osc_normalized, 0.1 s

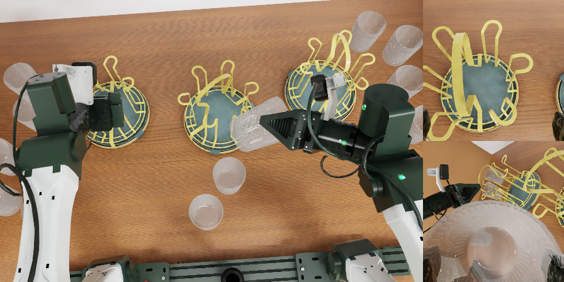R 255 -85 317, 45 83 -33, 30 -49 -82, 76. L 360 266 239, 71 -3 -70, -4 -100 0, 93. Camera 15 32 903, 34 0 -94, -6 -100 -2

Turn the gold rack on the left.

[0.079, 0.020, 0.010, 0.100, 0.043, -0.043, 0.25, 0.049, 0.025, 0.009, -0.003, 0.055, 0.020, -1.00]
